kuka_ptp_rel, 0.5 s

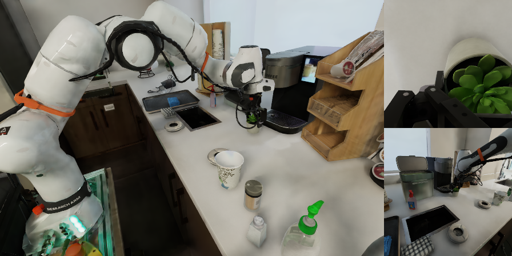R joints -5 42 10 -82 -11 134 10, 764 40 47, 16 -1 -99, 3 100 0, 71. Camera 202 -547 484, 34 80 -49, 90 -43 -9

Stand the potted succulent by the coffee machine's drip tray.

PTP_REL {A1 0.06, A2 -0.01, A3 -0.11, A4 -0.01, A5 0.10, A6 0.00, A7 -0.09}
GRIP(30.6)
